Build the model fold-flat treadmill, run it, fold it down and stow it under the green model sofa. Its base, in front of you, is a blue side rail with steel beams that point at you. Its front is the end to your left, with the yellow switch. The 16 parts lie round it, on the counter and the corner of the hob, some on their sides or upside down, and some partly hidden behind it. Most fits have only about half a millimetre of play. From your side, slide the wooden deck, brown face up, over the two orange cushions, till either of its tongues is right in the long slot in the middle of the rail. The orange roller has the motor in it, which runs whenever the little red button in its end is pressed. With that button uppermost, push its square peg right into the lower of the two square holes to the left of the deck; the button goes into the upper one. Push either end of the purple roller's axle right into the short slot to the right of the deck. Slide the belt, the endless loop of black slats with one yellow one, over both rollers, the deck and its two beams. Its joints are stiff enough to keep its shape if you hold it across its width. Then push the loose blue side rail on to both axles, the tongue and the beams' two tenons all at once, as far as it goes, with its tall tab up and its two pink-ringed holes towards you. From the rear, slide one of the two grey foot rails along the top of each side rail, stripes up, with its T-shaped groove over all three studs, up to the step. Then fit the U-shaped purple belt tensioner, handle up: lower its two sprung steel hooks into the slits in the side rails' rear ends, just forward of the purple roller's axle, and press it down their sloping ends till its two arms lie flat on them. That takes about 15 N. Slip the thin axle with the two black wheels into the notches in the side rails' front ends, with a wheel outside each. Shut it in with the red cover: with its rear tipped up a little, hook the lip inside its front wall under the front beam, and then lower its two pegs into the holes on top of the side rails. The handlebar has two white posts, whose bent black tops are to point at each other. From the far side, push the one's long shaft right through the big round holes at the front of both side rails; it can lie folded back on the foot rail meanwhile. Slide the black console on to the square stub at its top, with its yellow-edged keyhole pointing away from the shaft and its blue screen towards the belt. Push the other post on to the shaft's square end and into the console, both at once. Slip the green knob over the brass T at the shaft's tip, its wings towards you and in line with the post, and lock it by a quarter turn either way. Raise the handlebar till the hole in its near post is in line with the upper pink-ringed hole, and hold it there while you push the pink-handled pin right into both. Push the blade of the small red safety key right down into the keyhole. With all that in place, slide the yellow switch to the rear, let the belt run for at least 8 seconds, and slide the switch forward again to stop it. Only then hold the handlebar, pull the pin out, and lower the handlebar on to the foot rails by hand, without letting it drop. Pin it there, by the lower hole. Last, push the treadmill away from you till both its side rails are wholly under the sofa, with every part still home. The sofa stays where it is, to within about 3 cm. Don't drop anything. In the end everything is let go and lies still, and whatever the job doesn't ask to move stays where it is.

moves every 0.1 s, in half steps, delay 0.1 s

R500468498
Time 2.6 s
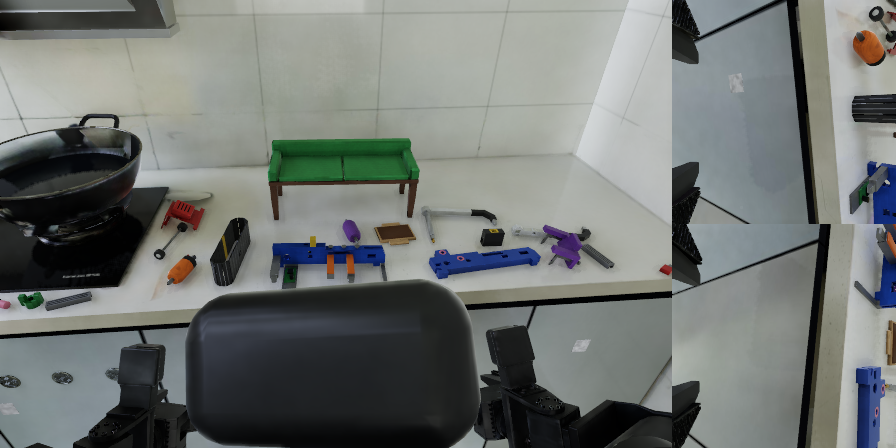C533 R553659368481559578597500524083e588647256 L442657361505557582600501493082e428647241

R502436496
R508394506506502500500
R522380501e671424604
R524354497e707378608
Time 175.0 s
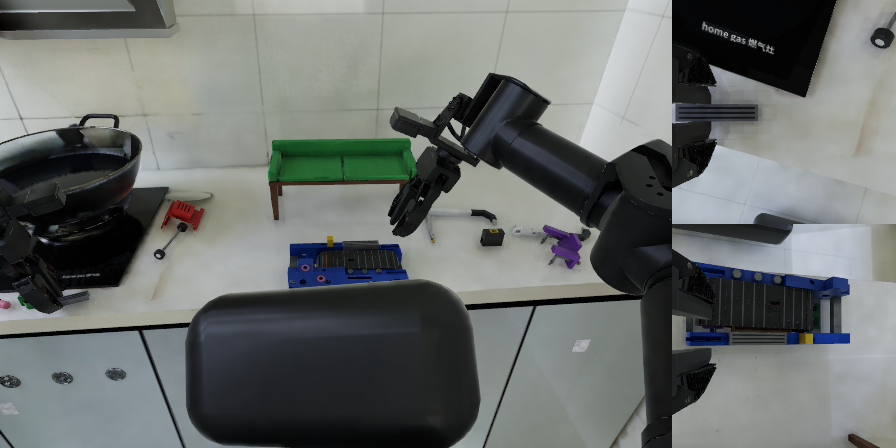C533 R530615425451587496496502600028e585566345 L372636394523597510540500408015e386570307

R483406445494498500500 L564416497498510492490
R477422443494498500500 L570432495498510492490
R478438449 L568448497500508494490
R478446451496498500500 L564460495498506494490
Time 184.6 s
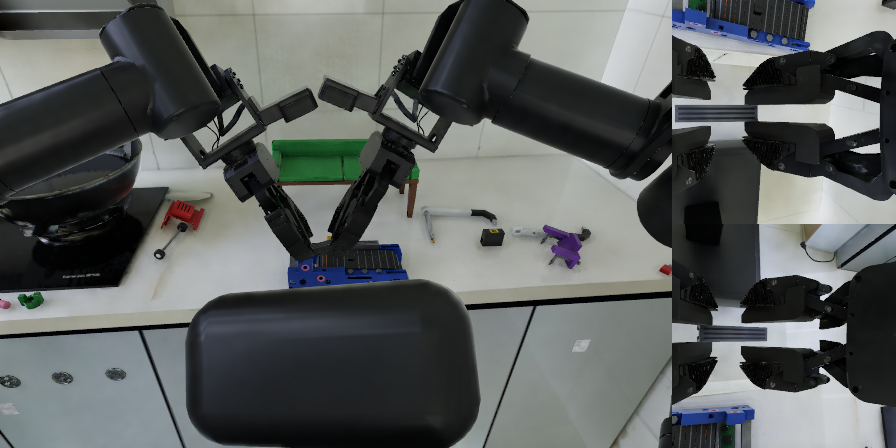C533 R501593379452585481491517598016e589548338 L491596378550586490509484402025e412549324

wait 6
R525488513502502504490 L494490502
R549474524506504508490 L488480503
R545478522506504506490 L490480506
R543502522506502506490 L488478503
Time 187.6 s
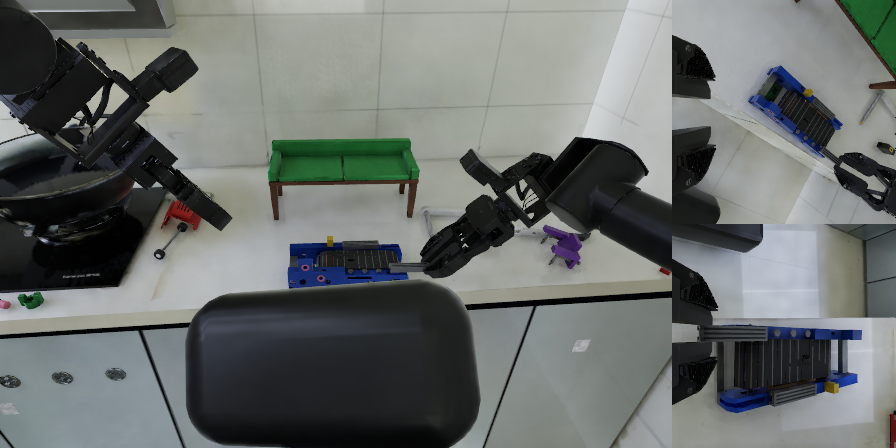C533 R542628407430571498497500600016e616578327 L453586385544582536566498425025e391550305

R488508497 L458526496502478496500
R496508498 L448530501506472498500e466514450
R498508498 L452530500504476498500e472506453
R498508498 L454526498504478498500
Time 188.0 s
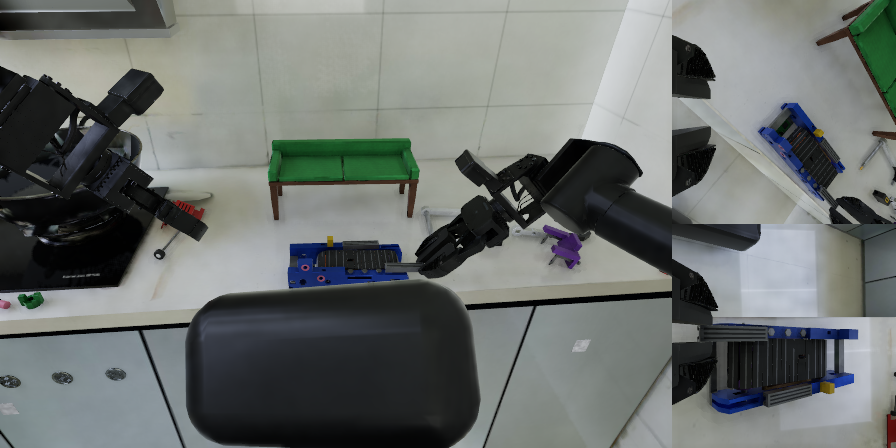C533 R541628407429571498497500600016e615578328 L444592385538581546578499438025e385555297

R496508498 L452524502506474498500
R496508498 L456524500504476498500
R498506498 L468520498502486498500
R500506498 L472514501502490498500
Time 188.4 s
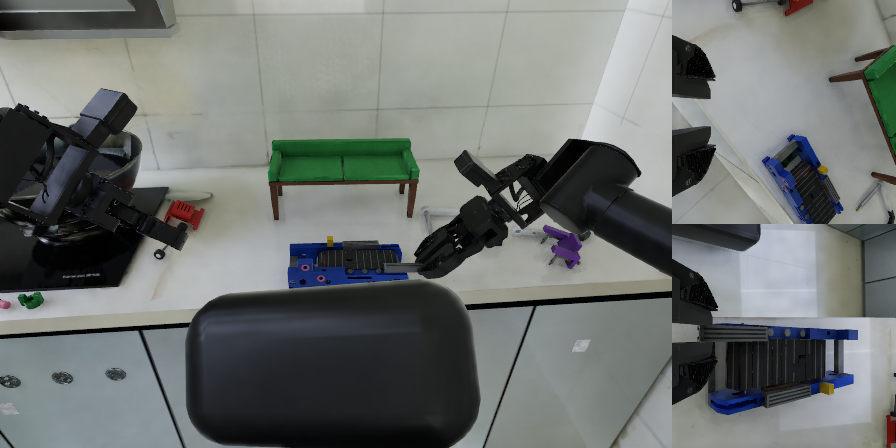C533 R541628407429571498497500600016e615578328 L436596385531578554587500450025e381558291

R500506498 L474512503502492500500
R500506498 L480512501502494500500
R500506498 L482510499502494500500
R500506498 L484508499
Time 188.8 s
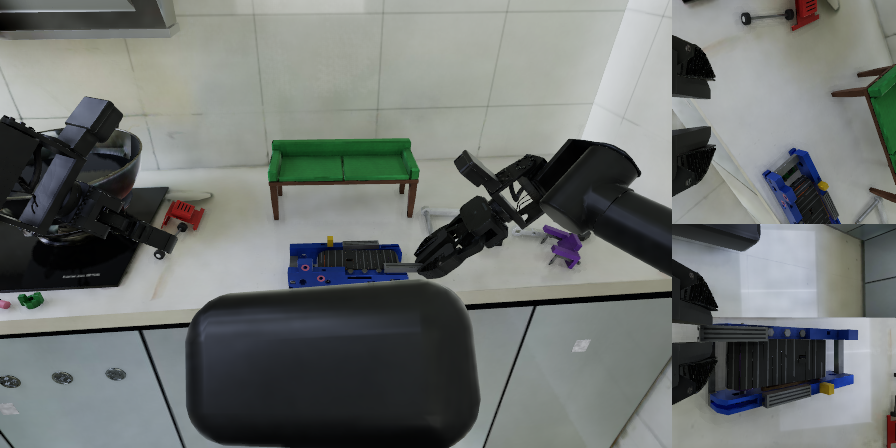C533 R541628407429571498497500600016e615578328 L431598386528577557589501455025e379560288

R500504498 L488508499500496498500
R500504498 L490508502
R502504498 L488508499500496500500
R502504498 L490506500
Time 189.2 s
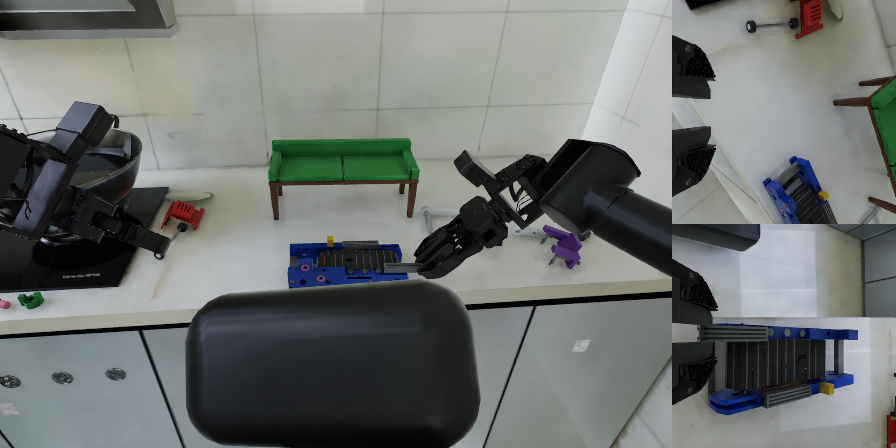C533 R541628407429571498497500600016e615578328 L428599386527577558590501457025e378562286

R500504498 L494504500
R500504498
R502504498
R502504498
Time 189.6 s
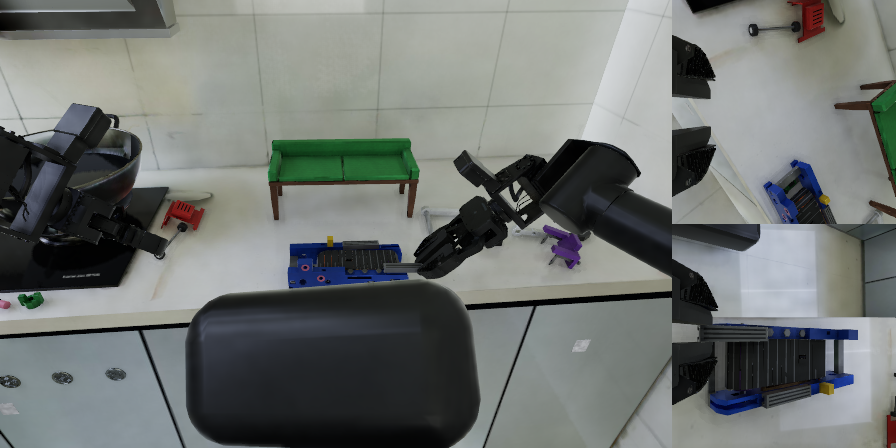C533 R541628407429571498497500600016e616578328 L427599386527577558591500458025e378562286

R502504498
R502504498
R500504498
R500504498
R502502498
hold
R504502496500502498490
R506500492
R506502492
R502506498
hold
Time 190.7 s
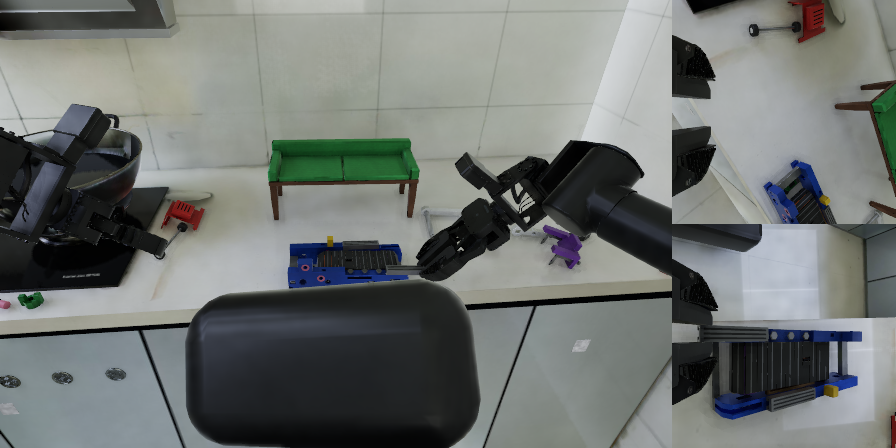C533 R541628406430572499498500600016e616578327 L427599386527577558591500458025e378562286

hold
hold
hold
R500500502500502496490
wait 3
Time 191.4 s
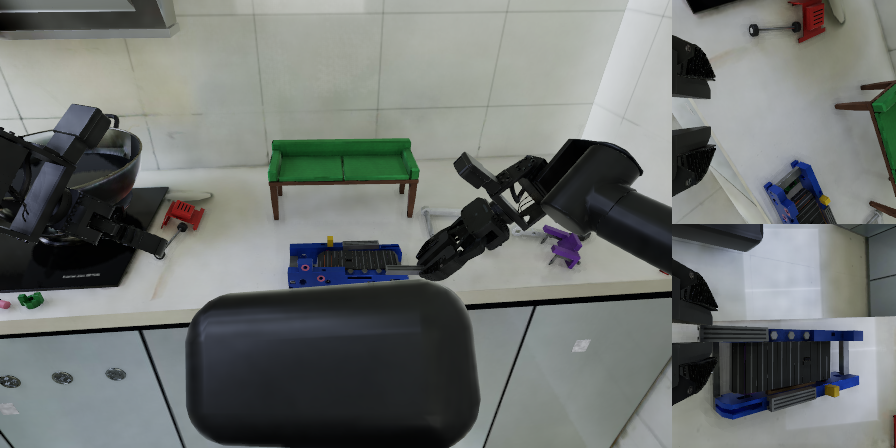C533 R541628406431572499499500600016e616578327 L427599386527577558591500458025e378562286

hold
hold
R500500504
R498500504
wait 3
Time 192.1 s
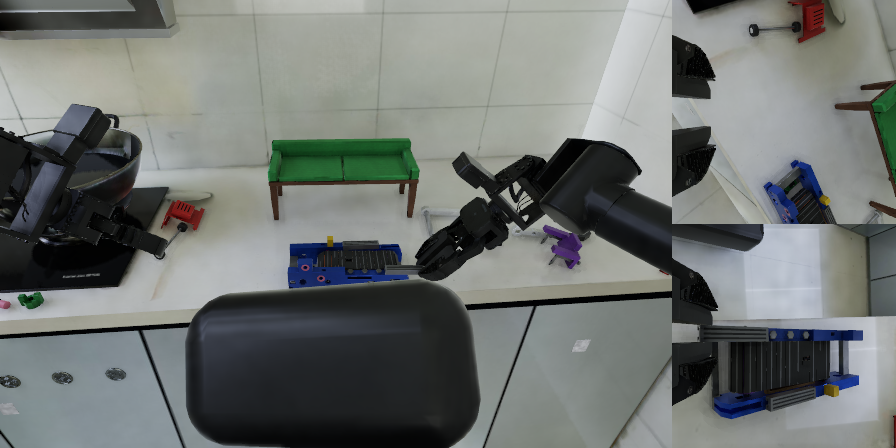C533 R541628406431573499499500600016e616578327 L427599386527577558591500458025e378562286

hold
R496500502
R490500502
R488500501
R490500500
R490500500
R486500499
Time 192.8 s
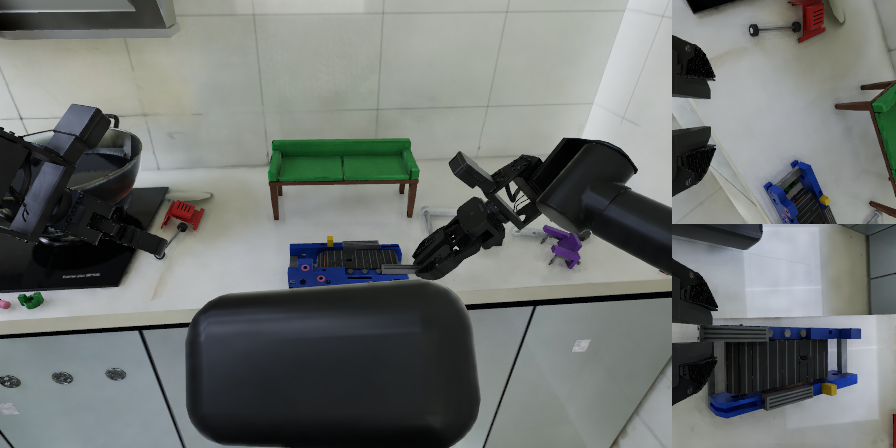C533 R539628406431573499499500600016e615578328 L427599386527577558591500458025e378562286

R484500499
R486500499
R486500497
R484500497
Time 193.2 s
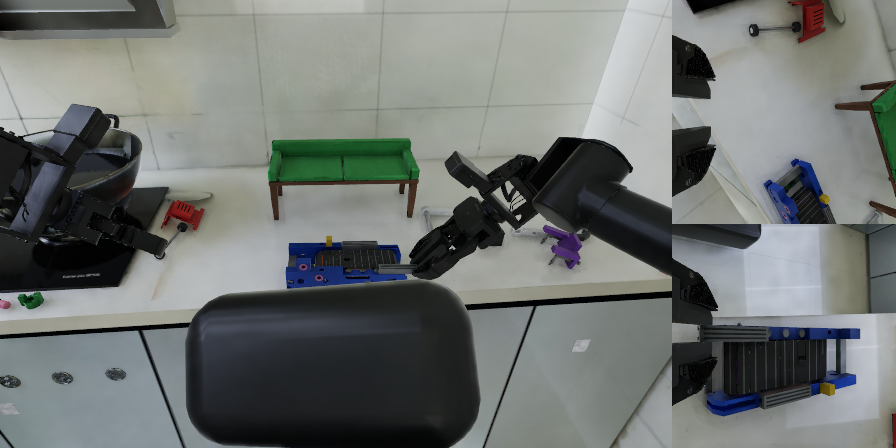C533 R538628407431573500500500600016e615578328 L427599386527577558591500458025e378562286

R480500497
R484500497
R490500498
R494500498
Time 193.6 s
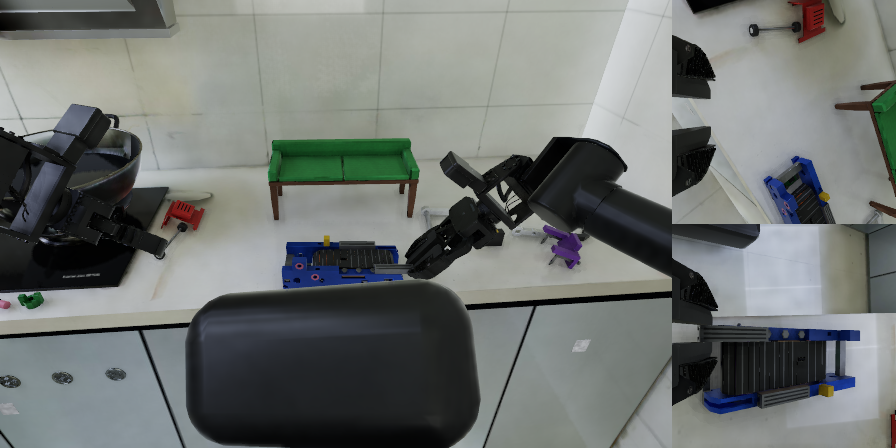C533 R536628406431573500499500600016e614578329 L427599386527577558591500458025e378562286

R494500498
R494500498
R494500498
R494500498
R494500498
R494500498
R498498500500498498514
R502496502500500498512
R500496502500500500509
R502492504
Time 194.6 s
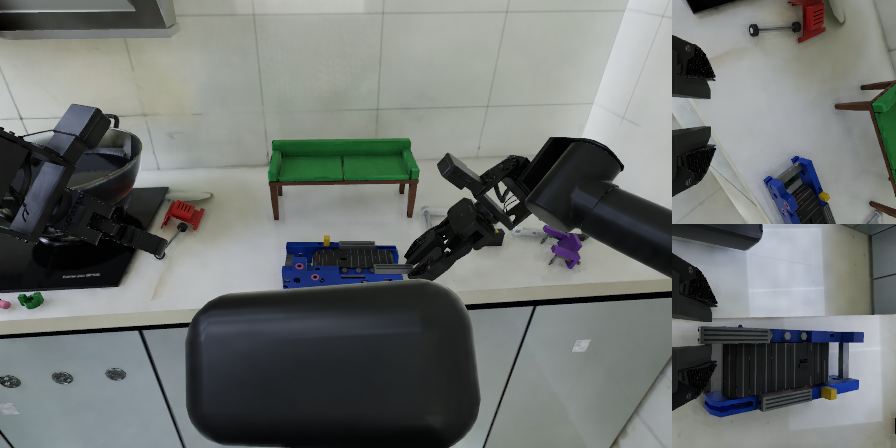C533 R536629406433574499499501600025e614577329 L427599386527577558591500458025e378562286

R508488502
R512486501
R514486503
R510486502
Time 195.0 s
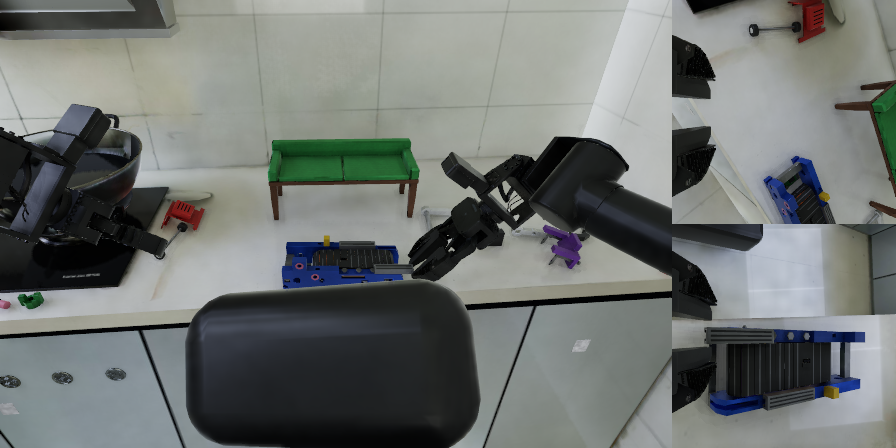C533 R538629406432574499499501600025e615577328 L427599386527577558591500458025e378562286

R510486502
R512486503
R512486503
R506488504502500502475
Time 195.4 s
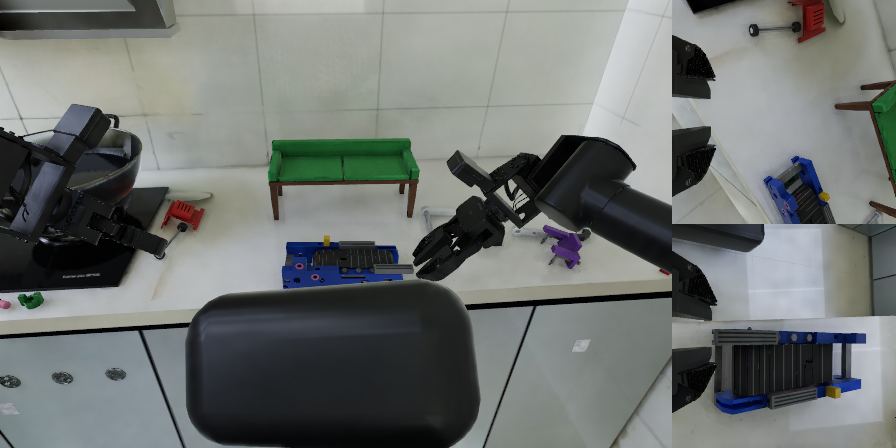C533 R540628406432574499499501600025e616577328 L427599386527577558591500458025e378562286

R502490504502500502475
R500490502502500502483
R500490502
R498492502
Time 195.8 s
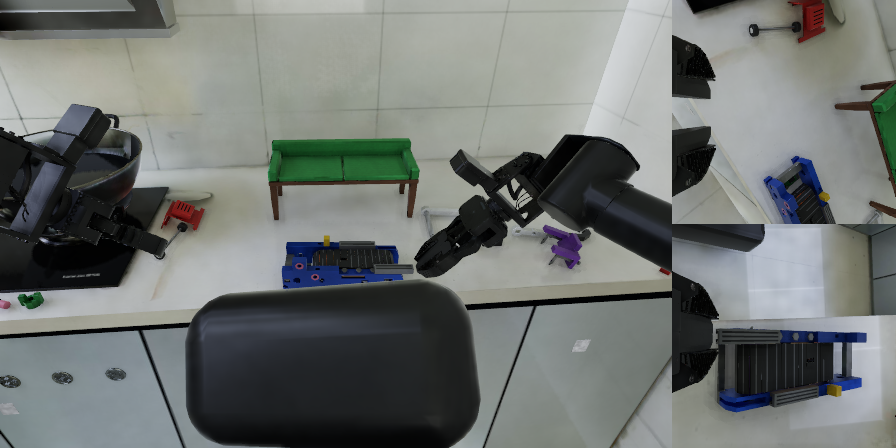C533 R541628406432574499499501600000e616577327 L427599386527577558591500458025e378562286

R496492502
R496490502
R498490502
R498492502
R496492502
R496492502
R498492502
R498492502
R498492502
R498492502
R498492502
R498492502
R498494502
R500496502
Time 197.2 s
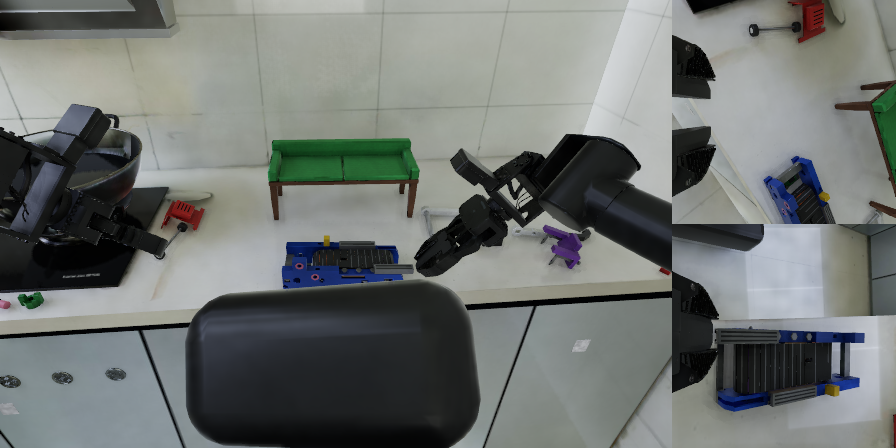C533 R541627406432573500499500600000e616577327 L427599386527577558591500458025e378562286

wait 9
R494500500
R490502502
R488504501
R488504499
R488502499
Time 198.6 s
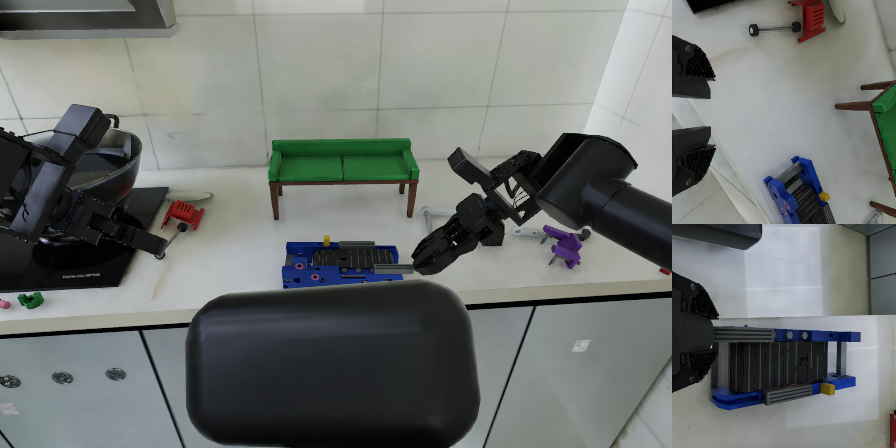C533 R539627407432573500499500600000e615577328 L427599386527577558591500458025e378562286

R488502497
R486502497
R486502499
R486502499
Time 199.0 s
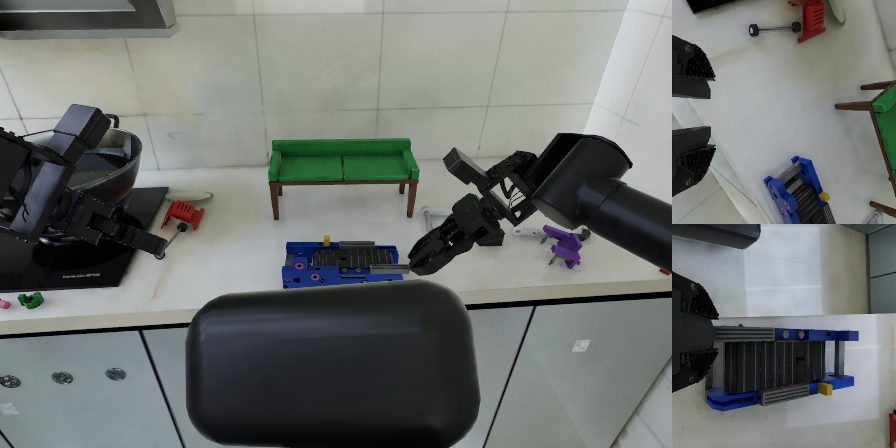C533 R537627406432573500499500600000e615577328 L427599386527577558591500458025e378562286

R492502498
hold
hold
hold
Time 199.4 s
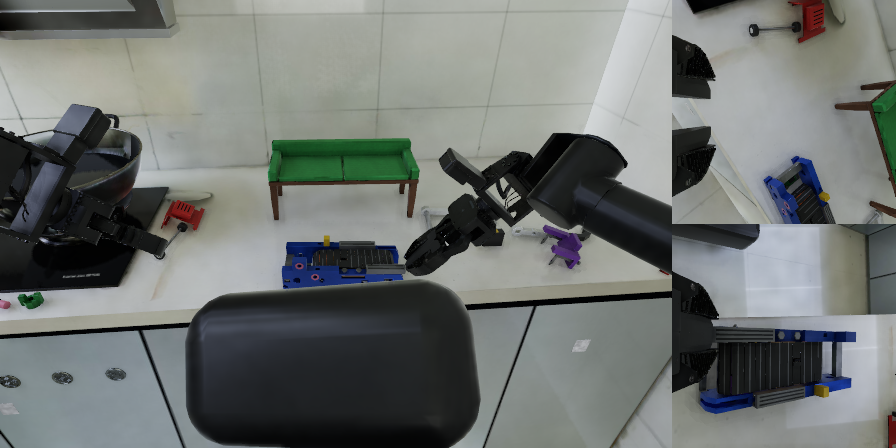C533 R535627406432573499499500600000e614577329 L427599386527577558591500458025e378562286

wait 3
R496500500
R490500502
R486500501
R488500499
R490500500
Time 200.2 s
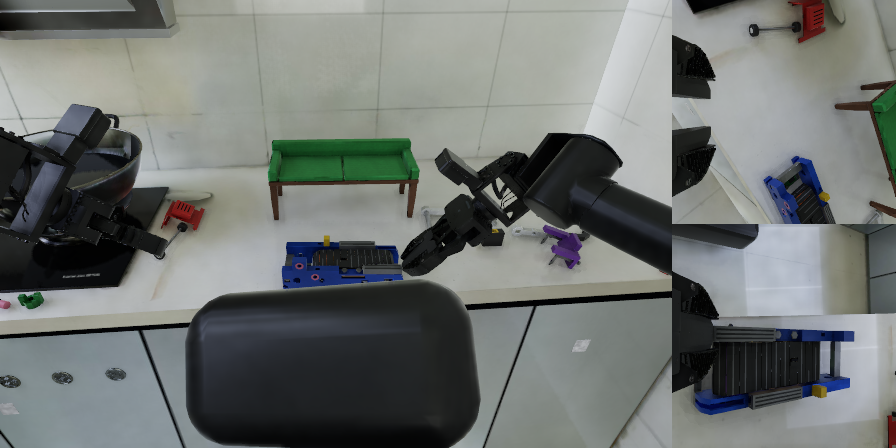C533 R534627406432573500499500600000e613577330 L427599386527577558591500458025e378562286

R488498499
R484498499
R488498499
R488500499
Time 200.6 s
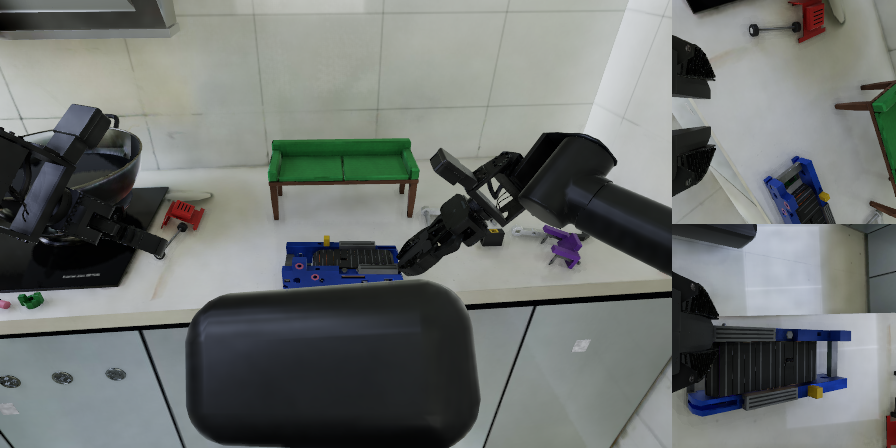C533 R531627406432573500499500600000e613577330 L427599386527577558591500458025e378562286

R488500499
R486500499
R488498499
R488498499
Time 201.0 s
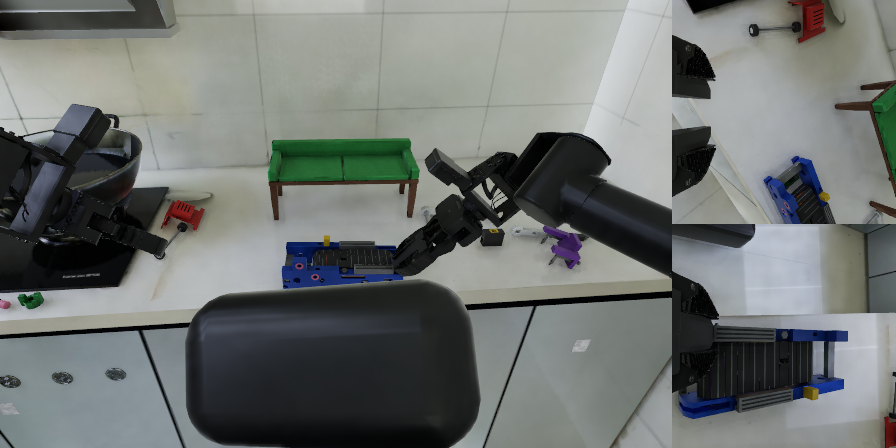C533 R529627406432573500499500600000e612577331 L427599386527577558591500458025e378562286

R488498499
R486500499
R488500499
R488500499
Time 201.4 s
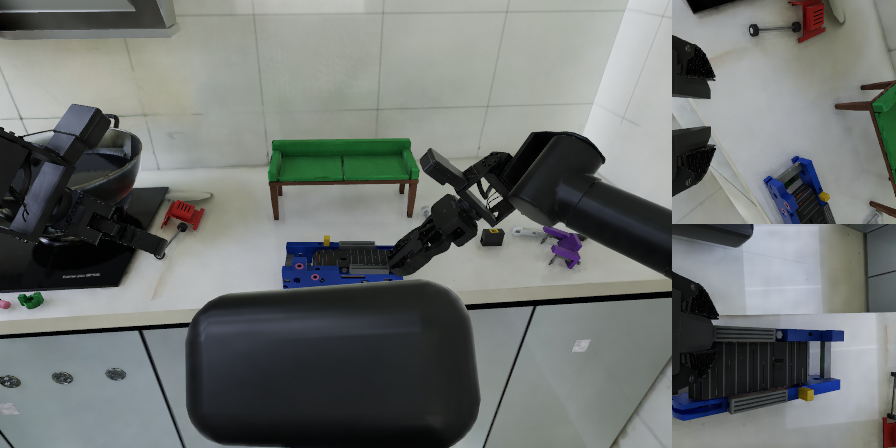C533 R527627406432573500499500600000e611577332 L427599386527577558591500458025e378562286

R488500499
R486498499
R488498499
R488498499
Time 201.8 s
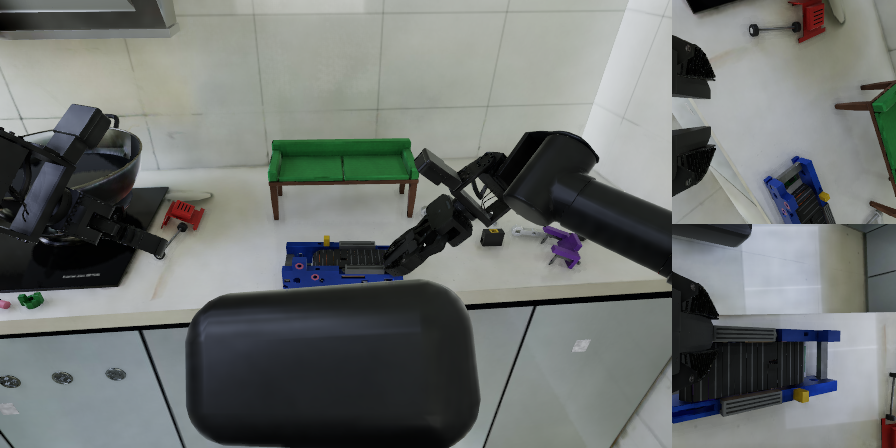C533 R525627406432573500499500600000e610577333 L427599386527577558591500458025e378562286

R488500499
R486500499
R488500499
R494500500
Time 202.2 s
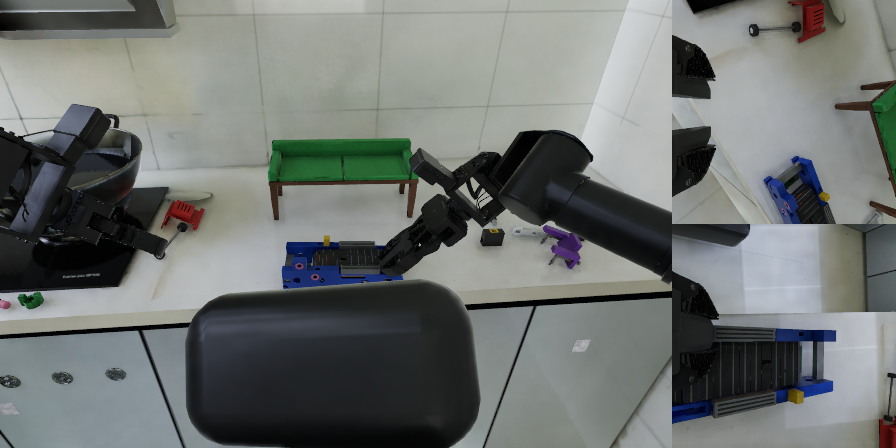C533 R523627406432573500499500600000e609577333 L427599386527577558591500458025e378562286

hold
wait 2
R508488500
R516476501
R530460501
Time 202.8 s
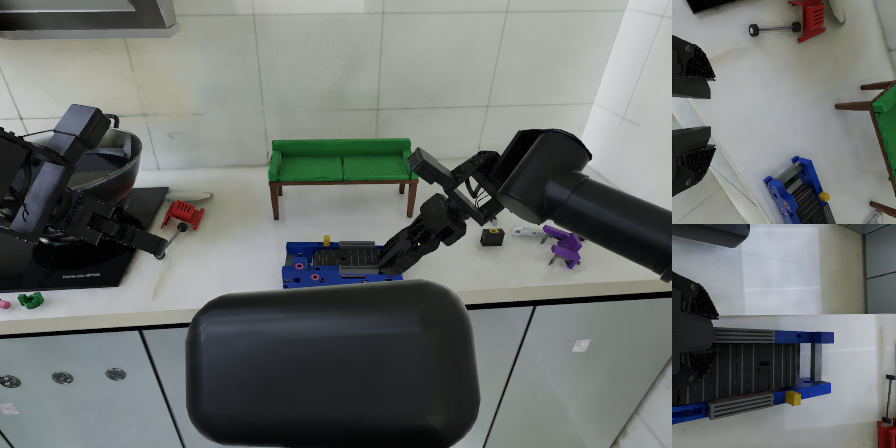C533 R524625406432573499499500600000e610576333 L427599386527577558591500458025e378562286

R538452504
R544456506500512500514
R546464506498524502507
R552472503496532504507
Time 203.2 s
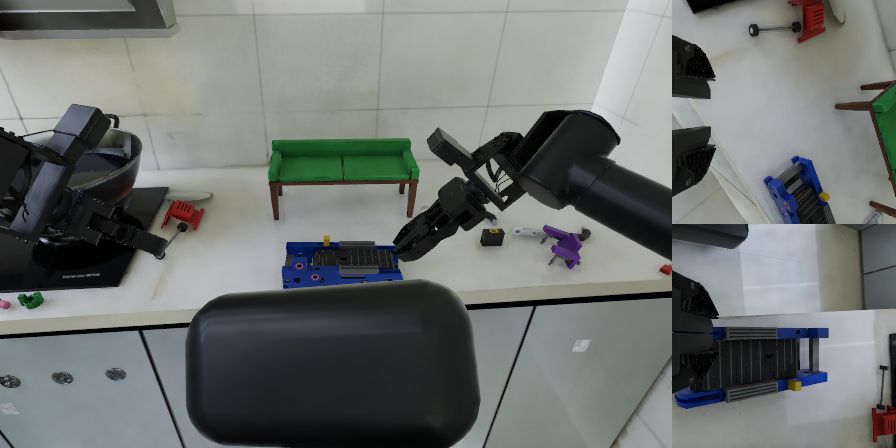C533 R532617407431573504507501600007e614573329 L427599386527577558591500458025e378562286

R552476503496534506500
R560482505498536506505
R566484505498536506500
R572488503496534506507
